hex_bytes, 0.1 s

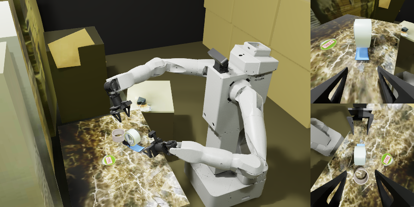R -188 1111 1469, 36 88 -31, -63 -1 -78, 71. L -43 1248 1354, -67 50 55, 63 0 77, 75. Base. Camera 1307, 0 56 83, 100 0 0

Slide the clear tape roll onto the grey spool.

7F67EA82A8208148083497FB7F87E380080080028E800800800
